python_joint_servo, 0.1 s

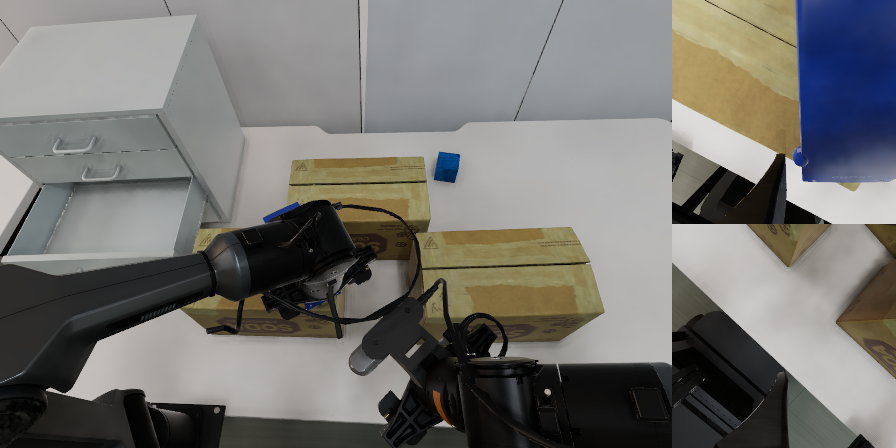R joints 84 79 -48 -19 58 50, 78 -56 209, 26 13 -96, 69 -72 9, 80. L joints -62 96 -63 13 64 -90, 201 78 186, 18 11 -98, 48 -88 -1, 81. Camera -11 9 705, 53 8 -84, 3 -100 -8
right.servo_j([1.460, 1.385, -0.844, -0.333, 1.008, 0.878])
right.gripper.move(0.080)
left.servo_j([-1.089, 1.678, -1.102, 0.222, 1.113, -1.577])
left.gripper.move(0.081)

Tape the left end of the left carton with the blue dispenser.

right.gripper.move(0.082)
left.servo_j([-1.200, 1.574, -1.124, 0.368, 1.187, -1.745])
left.gripper.move(0.082)
